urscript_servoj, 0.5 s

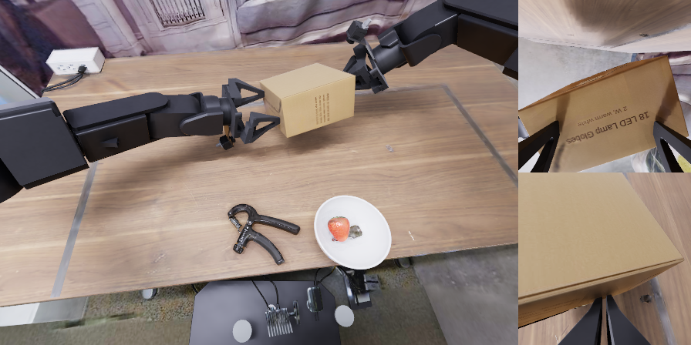R joints -75 32 87 -49 -49 69 10, 651 -152 134, 0 70 -72, 100 0 -1, 4. L joints 54 -35 -82 81 -119 22 -6, 592 11 130, 32 -93 -18, 94 34 -9, 92. Torso joints 20. Base. Camera 218 28 501, 49 0 -87, 1 -100 0
servoj([-1.3038, 0.5559, 1.5162, -0.8470, -0.8622, 1.2097, 0.1689]) # right
rq_move(246) # right
servoj([0.9496, -0.6063, -1.4351, 1.4092, -2.0694, 0.3906, -0.1043]) # left
rq_move(21) # left
set_torso([0.020])
set_base([0.000, 0.000, 0.0000])

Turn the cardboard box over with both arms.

servoj([-1.2865, 0.5306, 1.5004, -0.8455, -0.7785, 1.2053, 0.0815]) # right
servoj([1.0729, -0.6185, -1.5886, 1.5199, -2.1831, 0.1842, 0.1166]) # left
rq_move(20) # left
set_base([0.000, 0.000, 0.0001])
